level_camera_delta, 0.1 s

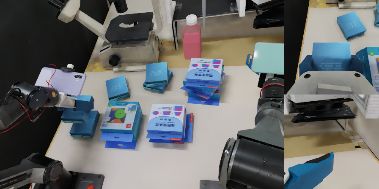R 288 595 588, 39 29 87, 92 -1 -40, 128. L -375 656 574, 10 80 59, 98 1 -18, 83. Camera 761, -16 74 66, 98 21 0

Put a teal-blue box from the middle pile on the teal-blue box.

R500500500500500500500 L491547496502501500467
